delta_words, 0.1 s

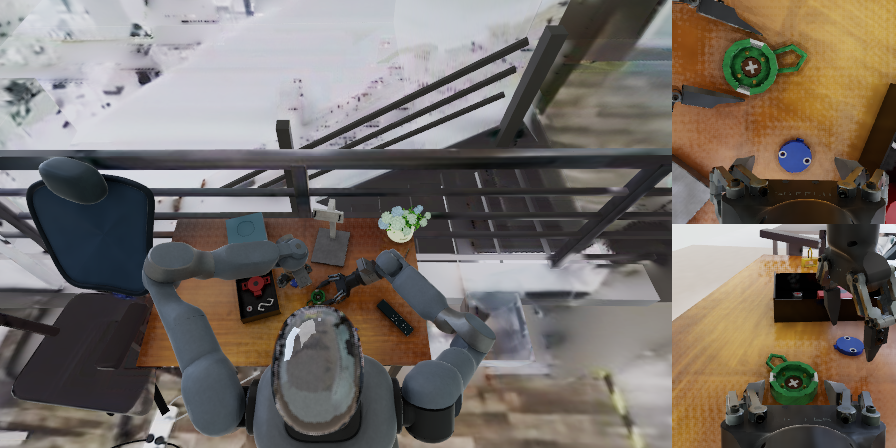R -75 1257 507, -84 50 -20, -23 1 97, 65. L -170 1251 566, -9 98 15, -86 0 -50, 88. Camera 1268, -1 84 55, 100 1 0

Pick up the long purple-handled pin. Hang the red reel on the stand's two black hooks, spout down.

R right 7 up 31 tipnear 1 cw 3 tipright 1 open 1 L left 6 up 36 near 1 ccw 2 tipright 1 open 1
